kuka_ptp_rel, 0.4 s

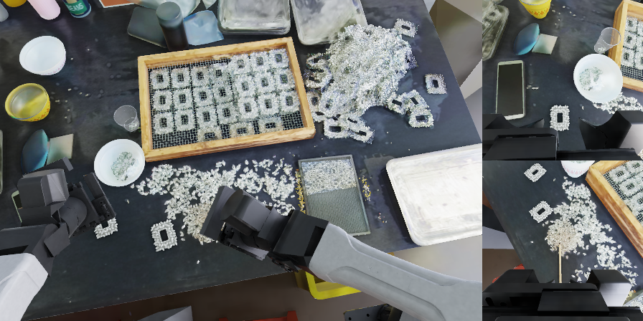R joints 50 92 62 -32 -3 -7, 220 -40 63, 25 38 -89, 84 -54 1, 32. L joints -4 86 53 -27 -9 -17, 328 295 61, 51 11 -85, 26 -97 3, 73. Camera 144 -8 763, 34 -5 -94, -18 -98 -1

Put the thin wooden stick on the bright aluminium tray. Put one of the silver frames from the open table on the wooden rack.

R: PTP_REL {A1 -0.08, A2 -0.06, A3 -0.09, A4 0.04, A5 0.02, A6 0.07}
R: GRIP(31.9)
L: PTP_REL {A1 -0.15, A2 0.19, A3 -0.04, A4 -0.06, A5 -0.19, A6 0.20}
